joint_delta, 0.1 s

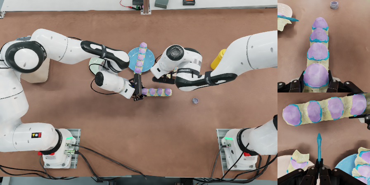R joints 12 21 38 -126 -38 148 -95, 399 -84 113, 20 6 -98, 12 99 9, 4. L joints 5 49 -48 -120 144 179 -81, 296 17 43, 6 -65 -76, -100 -5 -4, 46. Camera -42 33 1046, 32 2 -95, 0 -100 -2

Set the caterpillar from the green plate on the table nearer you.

R479465516484515471448496 L513552489499522494518499
